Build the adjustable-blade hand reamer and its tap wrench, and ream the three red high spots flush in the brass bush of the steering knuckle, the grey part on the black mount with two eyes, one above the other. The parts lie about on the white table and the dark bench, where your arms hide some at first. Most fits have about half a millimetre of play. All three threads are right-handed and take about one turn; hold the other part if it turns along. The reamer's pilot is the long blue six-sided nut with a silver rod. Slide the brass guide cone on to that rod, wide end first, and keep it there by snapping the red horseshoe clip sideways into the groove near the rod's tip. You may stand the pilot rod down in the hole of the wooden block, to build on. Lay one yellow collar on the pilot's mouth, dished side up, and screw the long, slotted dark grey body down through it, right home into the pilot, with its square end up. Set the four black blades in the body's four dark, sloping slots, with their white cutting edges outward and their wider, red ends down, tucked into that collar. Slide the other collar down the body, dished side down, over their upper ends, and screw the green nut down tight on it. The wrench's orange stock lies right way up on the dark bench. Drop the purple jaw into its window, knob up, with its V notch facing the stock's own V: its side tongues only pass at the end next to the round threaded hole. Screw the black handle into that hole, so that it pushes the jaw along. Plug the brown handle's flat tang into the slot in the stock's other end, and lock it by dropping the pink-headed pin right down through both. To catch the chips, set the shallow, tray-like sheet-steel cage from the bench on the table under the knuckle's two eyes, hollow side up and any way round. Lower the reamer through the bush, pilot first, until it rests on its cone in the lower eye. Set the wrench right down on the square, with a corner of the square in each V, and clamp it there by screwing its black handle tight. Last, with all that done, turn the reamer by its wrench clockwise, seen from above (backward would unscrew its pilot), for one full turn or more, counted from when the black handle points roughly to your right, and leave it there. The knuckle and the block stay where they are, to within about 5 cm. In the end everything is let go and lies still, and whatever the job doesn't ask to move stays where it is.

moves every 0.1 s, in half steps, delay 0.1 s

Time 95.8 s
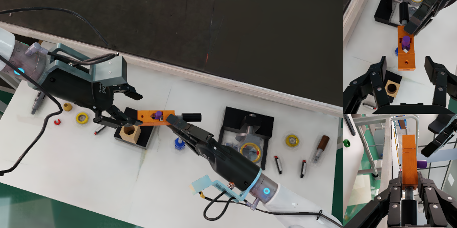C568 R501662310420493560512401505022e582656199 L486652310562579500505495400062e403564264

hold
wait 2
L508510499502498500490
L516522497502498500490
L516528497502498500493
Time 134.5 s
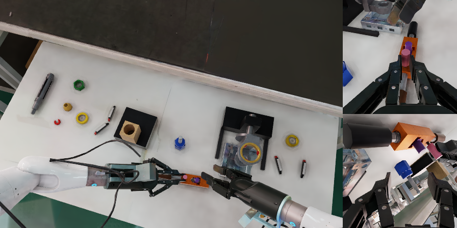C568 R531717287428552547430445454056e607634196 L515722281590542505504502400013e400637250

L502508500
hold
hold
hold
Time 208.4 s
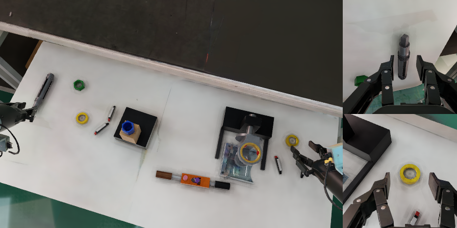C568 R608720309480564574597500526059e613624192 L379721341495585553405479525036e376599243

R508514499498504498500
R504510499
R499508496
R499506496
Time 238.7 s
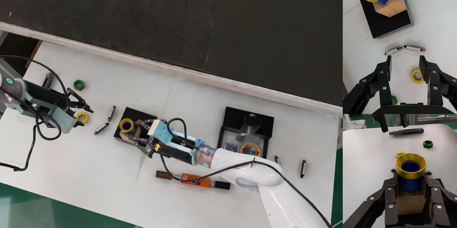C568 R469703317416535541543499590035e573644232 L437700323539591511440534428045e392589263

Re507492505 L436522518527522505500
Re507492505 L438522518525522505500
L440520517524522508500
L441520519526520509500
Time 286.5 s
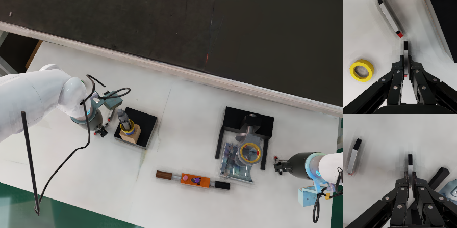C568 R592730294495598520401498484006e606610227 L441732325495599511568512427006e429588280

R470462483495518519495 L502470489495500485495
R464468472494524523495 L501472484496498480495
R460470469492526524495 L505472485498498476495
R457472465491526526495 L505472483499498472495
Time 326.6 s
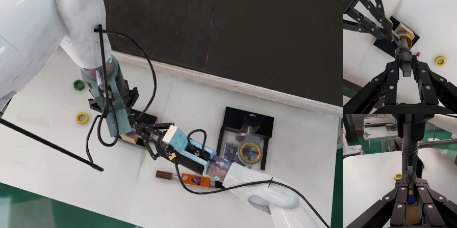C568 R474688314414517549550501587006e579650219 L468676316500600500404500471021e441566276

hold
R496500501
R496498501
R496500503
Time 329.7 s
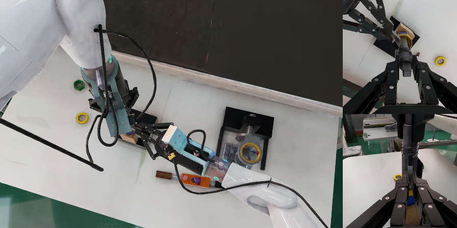C568 R474687314415517549550501587006e579650219 L468676316500600500404500471021e441566276

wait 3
R504502499
R502502502
R500504502
hold
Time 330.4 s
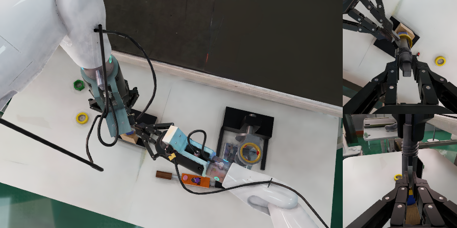C568 R474688314415517549550501587006e579650219 L468676316500600500404500471021e441566276

hold
R498500502
R499502504
hold
R496498501
R496498499
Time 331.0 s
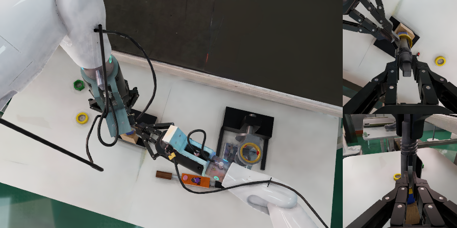C568 R474688314415517549550501586006e578650219 L468676316500600500404500471021e441566276

R496500499
R496500499
R496500501
R496500501
R496500501
R496498501
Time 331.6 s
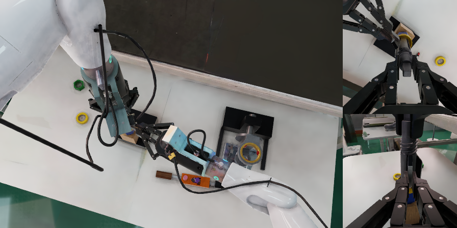C568 R474689315415517549550501586006e578651219 L468676316500600500404500471021e441566276

R496498501e505494505
R496498499
R498496500
R496496501
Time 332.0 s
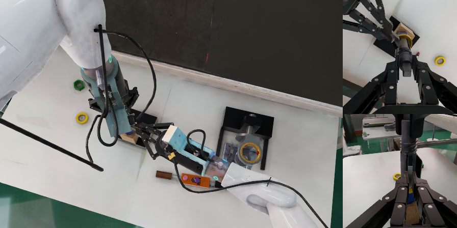C568 R474689315415517550550501586006e579650219 L468676316500600500404500471021e441566276

R496496499
R498496498
R498496500
R498498500
R498498500
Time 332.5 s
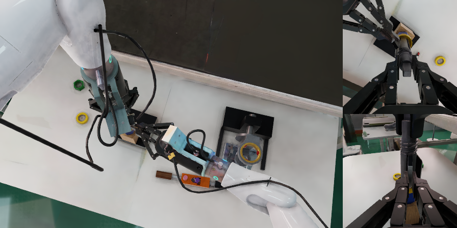C568 R474689315415517549550501586006e579650219 L468676316500600500404500471021e441566276

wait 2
R498498498
R497496496
R497496496
R497496496
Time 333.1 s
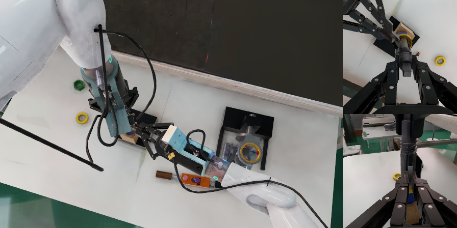C568 R474689315415517550551501586006e579650219 L468676316500600500404500471021e441566276

R495496497
R495496497
R495496497
R495496497
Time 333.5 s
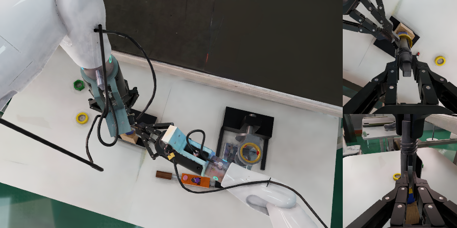C568 R474689315415517550551501586006e579650219 L468676316500600500404500471021e441566276

R495496497
R495498497
R496498499
R496498499
R496498499
R496498499
R496498499
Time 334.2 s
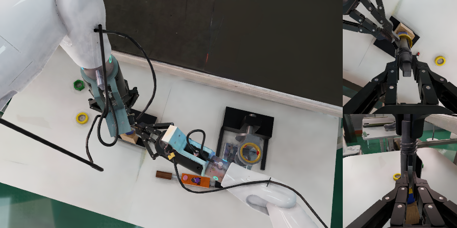C568 R474689315415517550551501586006e579650219 L468676316500600500404500471021e441566276

R496498499
R496498499
R496498499
R496498499
R496498499
R496498499
R496498499
R496498499
R496498499
R496498499
R497496496
R499496494498502500495
R499496494
R499496496
R502502498
R502504498
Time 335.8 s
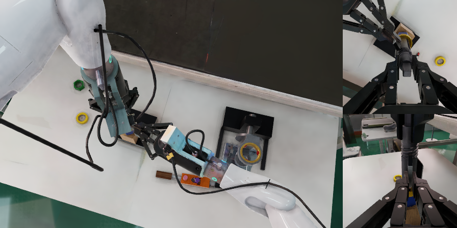C568 R473687314415517550551502586006e580650218 L468676316500600500404500471021e441566276

R503506495
R504504497
R502504498
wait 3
R499502496
hold
R498502498
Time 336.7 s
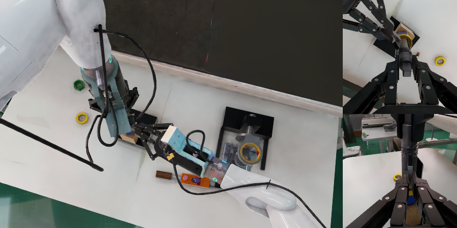C568 R474688314415517550551502586006e580650218 L468676316500600500404500471021e441566276

R499498504
R499498504
R499498504
R499498504
R499500504
R497500505
R496498503
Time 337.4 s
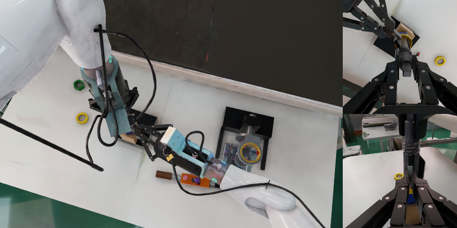C568 R473688314415518550551502586006e580650218 L468676316500600500404500471021e441566276

R496498503
R496498503
R496498503
R496496503
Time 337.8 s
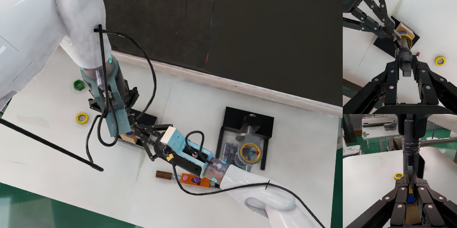C568 R473689314415518550551502586006e579650219 L468676316500600500404500471021e441566276

R496496503
R496496503
R496496503
R496496503
R496496503
R496496503
R496496503
R496496503
R496496503
R496496503
R498496502502490500495
R501496504502480500495
R499494506500478500495
R499492506500480500495
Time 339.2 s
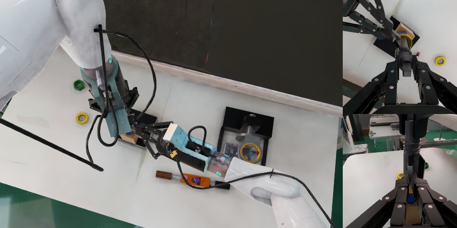C568 R474689314411518542543502590006e576647226 L468676316500600500404500471021e441566276

R497492505500488500495
R494492503e471484532
R496498501e485492515
Re484494513
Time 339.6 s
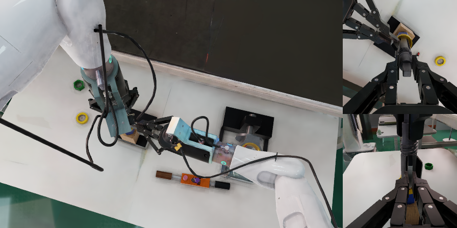C568 R474688315409518536537502593006e570642236 L468676316500600500404500471021e441566276

hold
R498496500e488496510
Re488496510
Re488496510
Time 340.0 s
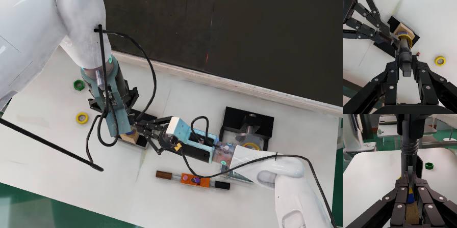C568 R474689315409518536537502593006e569642237 L468676316500600500404500471021e441566276

Re487496508
Re487496508
Re487496508 L500498500500494500490
R498498502e487496508 L500498500500488500490
Re487496508 L500500500500486500490
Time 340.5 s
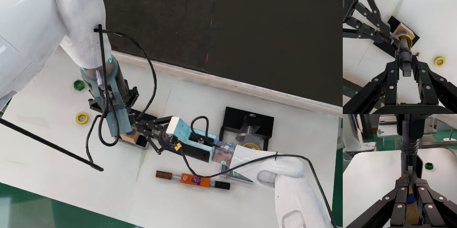C568 R474688315409518536537502593006e569642237 L468676316500600500405500468021e441566276

L502500500500486500490
L502500500500486500490
L500500500500488500490
L500500500500490500490
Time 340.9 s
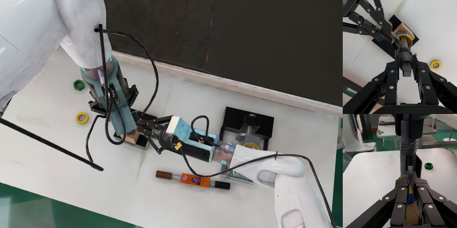C568 R474688316409518536537502593006e568641237 L468676316500600500409500459021e441566276

L500500500500490500490e503488495
L502500500500490500490e503488495
L502500500500490500490
L500500500500490500490
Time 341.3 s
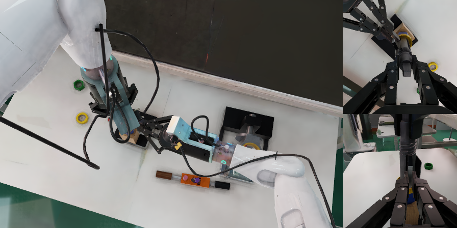C568 R474688316409518536537502593006e568641237 L468676316500600500412500452021e442565276

L500500500500490500490
L502500500500492500490
R497500496 L502500500500492500490
R497500496 L500500500500502500490
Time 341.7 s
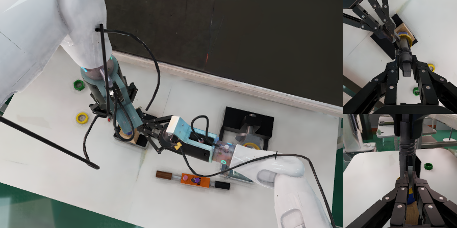C568 R474688316409518536537502593006e568641238 L468676316499600500415500447021e442564276

R498500498e491496508 L500500500500512500490
R496500499e489496508 L500500500500512500490
R496500499 L502500500500510500490
Re489496508
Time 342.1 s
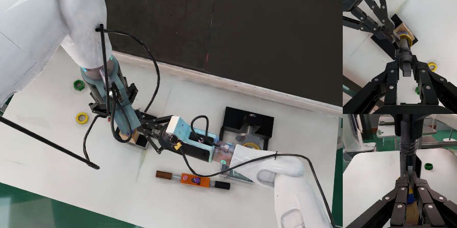C568 R474688316409518536537502593006e568641238 L468676316499600500412499452021e442564276

Re491496508
Re491496508
Re491498506
Re489498506
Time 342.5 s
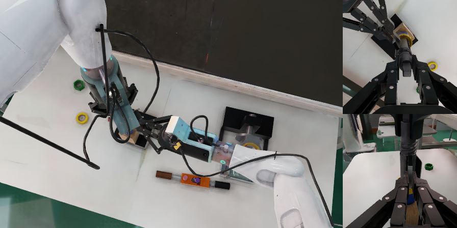C568 R474688316409518536537502593006e568641238 L468676316499600500412499453021e442564276

Re491498506
Re491498506
Re491498506
R502500500e493498505
R506498497e496498503
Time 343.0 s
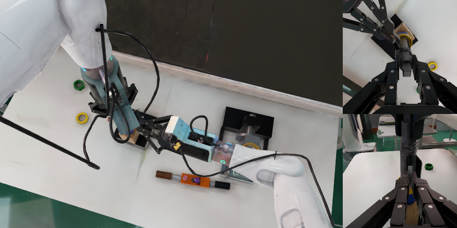C568 R474688316408518536537501593006e569642237 L468676316499600500412499453021e442564276

R507496493501508504495
R508496490503516506495e559542416
R510504490501512504495 L502502500500512500490
R511512492 L500502500500524500490
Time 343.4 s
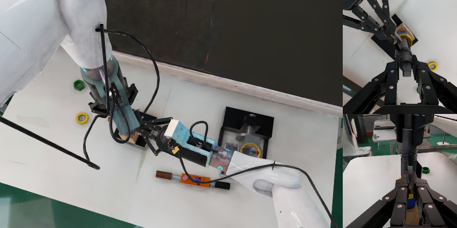C568 R473686315410514542542501591006e574646229 L468676315499600500411499455021e442564276

R507512497 L498500502502514500490
R507510497 L498500502
R506508499 L497498505500498500525
R508508499 L497498505500498500525
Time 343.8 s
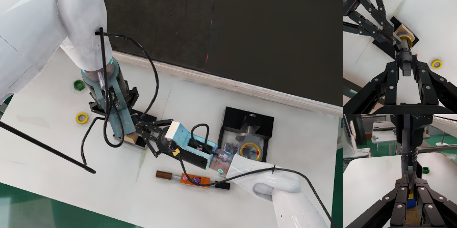C568 R474686314410514542543502590006e575647227 L468676315500600500407500463022e441564276

R506508499 L497500505500500500521
R504506499 L493502503500500502506
R505504503 L493500503
R505502503 L494502501
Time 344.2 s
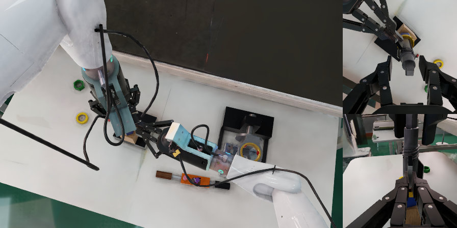C568 R474687314410514542543502590006e575647227 L469676315500600500407500463044e442564276

R502500502 L496502501
hold
hold
hold
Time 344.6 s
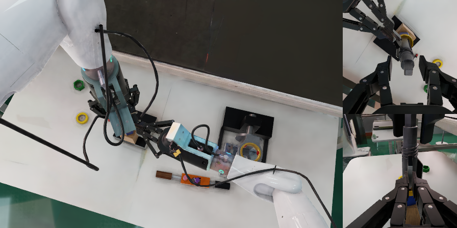C568 R474687314411515542543502590006e575647228 L468676316500600500407500463044e442565276

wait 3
R500502500502500502495
R500504500505498505495
R496500501503498506495
R490492502
R492494501
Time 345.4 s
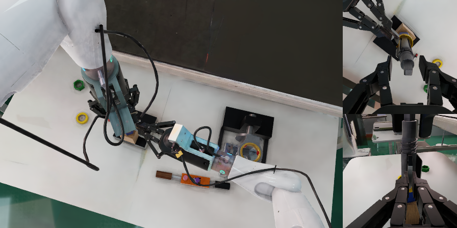C568 R475689314410513542542501591006e571647230 L468676316500600500407500463044e442565276

R496498503
R496498501
R496496501
hold
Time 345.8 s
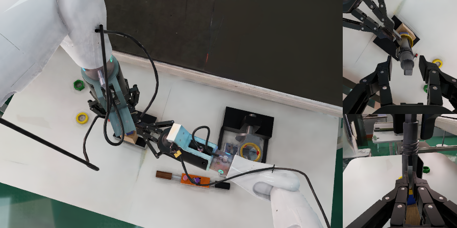C568 R474688314410512542542501591006e570647230 L468676316500600500407500463044e442565276

R498498502
hold
R498498502
R498500502
R498502500
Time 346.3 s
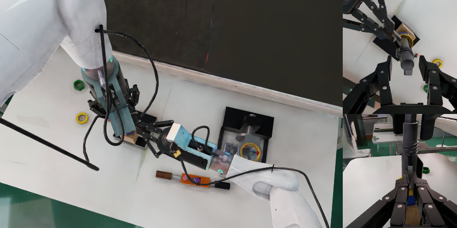C568 R474688314410512542542501591006e570647231 L468676316500600500407500463044e442565276

hold
hold
hold
hold
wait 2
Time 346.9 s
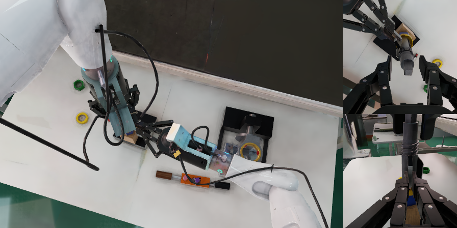C568 R474689315410512542542501591006e569647231 L468676316500600500407500463044e442565276

R498502500
R498504502500498498495
R496504503
R496504503499498496495
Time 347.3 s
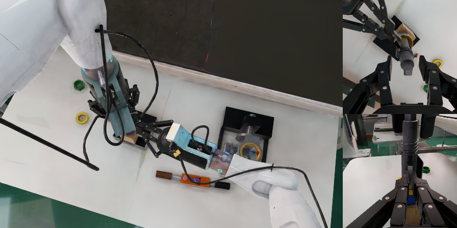C568 R473689315410512541542501591006e568646232 L468676316500600500407500463044e442565276

R496506501
R500508500499500496495
R500510500
R502512500499500496495
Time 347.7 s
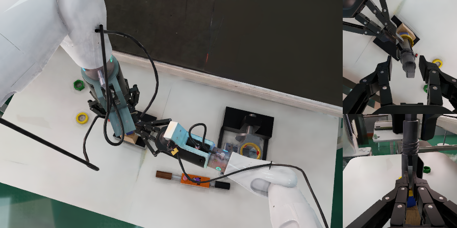C568 R472689315410514541541501591006e569646232 L468676316500600500407500463044e442565276

R502510500
R502506498
R502504498
R502504498
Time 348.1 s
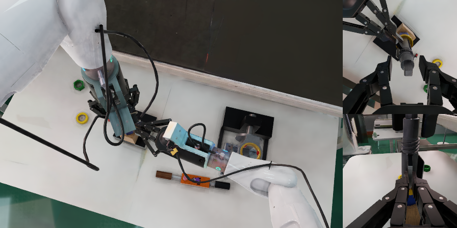C568 R472690315410515541541500591006e569646232 L468676316500600500407500463044e442565276

R502506498
R500504500
R500504500
hold
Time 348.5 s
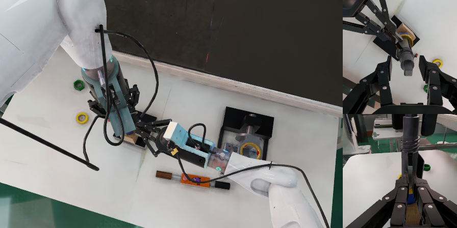C568 R473690315410515541541500591006e569646232 L468676316500600500407500463044e442565276

hold
hold
R500500500500500498514
R500500500500500498512
R502500500500500500509
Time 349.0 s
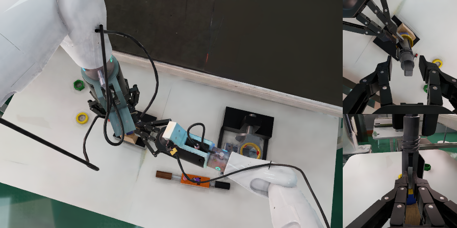C568 R472690315410516541541500591011e570646232 L468676316500600500407500463044e442565276

hold
R496496501
R498494500
hold
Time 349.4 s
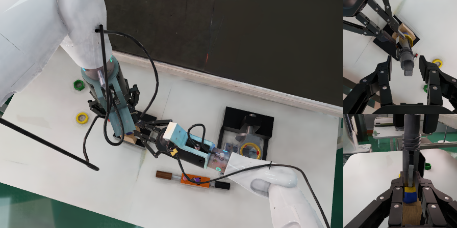C568 R472691315410516541541500591016e570646232 L468676316500600500407500463044e442565276

hold
hold
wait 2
R504500499 L500480500502500500500
R506500497 L500462500
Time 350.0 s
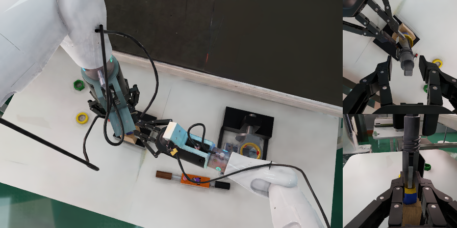C568 R473690315410516541541500591016e570646232 L468675316500600500407500463044e442564275

R507498497 L500448500504498497500
R507498497 L504448499504498497500
R507498497 L494454503504490497500
R505500495 L485464507504482497500
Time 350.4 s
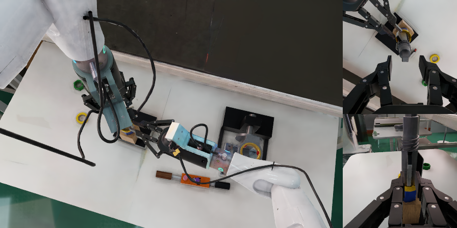C568 R474690315410516541541500591016e571646231 L467666316500600503408501461044e441559273

R507500495 L474472511504472497500
R507498497 L466480513504464499500
R507498497 L466484513504464499500e481480487
R505498495 L468484514504466497500
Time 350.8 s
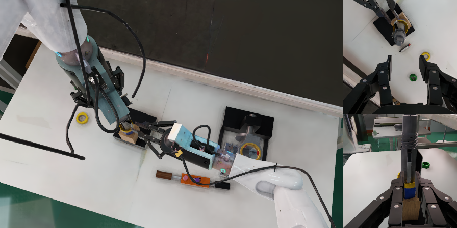C568 R476690314410516541542500591016e573646230 L462661318500600506419503442044e437556271

R507498495 L468484516505464495480
R507498495 L465484517506462497480
R507498495500502500500e520500486 L465484517504464497486
R507498495e522500486 L466482517505464495500
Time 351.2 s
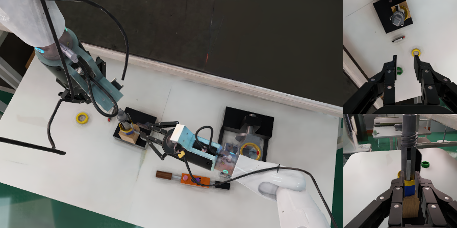C568 R477690313410516541542500591016e574646229 L455658322500600509437507423027e433553270

R511502494 L466488515505464495500
R509502496 L470492516504466497500e490490492
R505504495500502498540 L477512517501464496500e498500500
R503506495500504498540 L483526519503462495500
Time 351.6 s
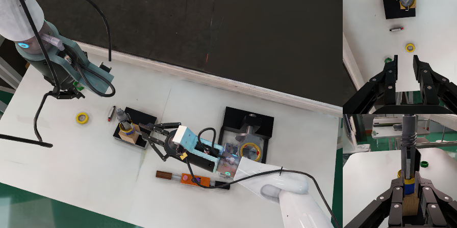C568 R479690313411516542543500590022e577646227 L448657325499599511460510409025e430552269

R503510493498504498528 L485540517501462496500
R501512496498504498509 L487546515499464496500
R499512496499506496500 L487546517499466496500
R499512496499506496500 L487544517501466496500
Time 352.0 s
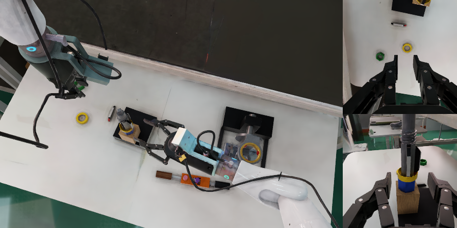C568 R479691312412517545546501589056e580647223 L445665329498599512487511402025e430555270

R503516493499504496500 L487544517501464494500
R503516495497504496500 L487546515501464494500
R499512494497506496500 L485548517501462496500
R497512496499506496500 L485548517501462496500
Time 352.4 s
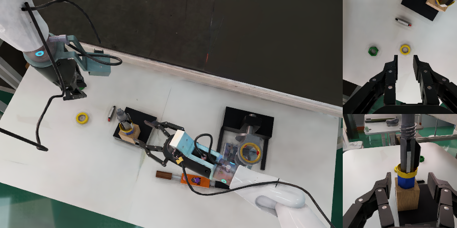C568 R479693312415520548549501587056e582648219 L442674332499599512514512402025e428560273

R499516494 L487546517503464495500
R497514496497504496500 L487542517503466495500
R495512497497506496500 L487544515503466495500
R495510495499506496500 L489548516503462495500
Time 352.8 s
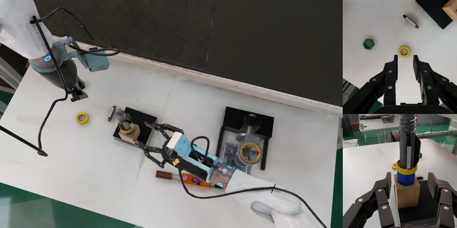C568 R478695312417522551553501585056e583649216 L439683336498599514540513410025e428566275

R499516496499506496500 L500552510501462494500
R497512496499504496500 L511556506501464494500e498538513
R497512496497504496500 L521556502501466494500e502536510
R495510497 L522554500501468494500
